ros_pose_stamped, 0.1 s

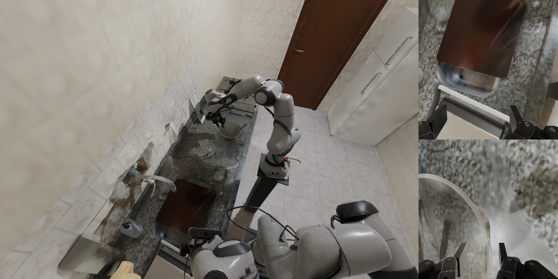R 478 -518 103, -34 4 -94, 93 -9 -35, 44. L 312 412 313, 30 -25 -92, -93 -28 -23, 80. Camera 232 484 1150, 21 -60 -77, -94 -34 1
right_pose: {position: {x: 0.4776, y: -0.5180, z: 0.1032}, orientation: {x: -0.731, y: -0.660, z: 0.115, w: 0.134}}
right_gripper: {position: 0.0436}
left_pose: {position: {x: 0.3124, y: 0.4121, z: 0.3128}, orientation: {x: 0.775, y: -0.600, z: 0.201, w: 0.008}}
left_gripper: {position: 0.0800}

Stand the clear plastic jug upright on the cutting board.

right_pose: {position: {x: 0.4802, y: -0.5221, z: 0.0891}, orientation: {x: -0.734, y: -0.658, z: 0.112, w: 0.129}}
right_gripper: {position: 0.0432}
left_pose: {position: {x: 0.3126, y: 0.4123, z: 0.3125}, orientation: {x: 0.775, y: -0.599, z: 0.201, w: 0.008}}
left_gripper: {position: 0.0802}
